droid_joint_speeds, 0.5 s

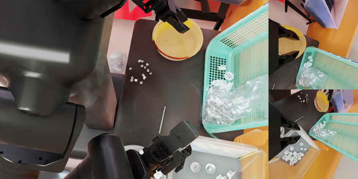R joints 19 -37 3 -160 -7 85 30, 306 -182 206, 48 38 -79, 69 -72 8, 23. L joints 41 2 18 -146 32 58 7, 296 282 118, 70 -3 -71, 18 -96 21, 47. Camera 178 -295 990, -4 32 -95, 99 13 0

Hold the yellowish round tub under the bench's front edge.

[-0.87, -0.25, 0.68, 0.31, -1.51, 0.13, -1.18, 0.77, 0.13, 0.00, 0.33, 0.05, 0.73, 0.07, 0.35, 0.52]
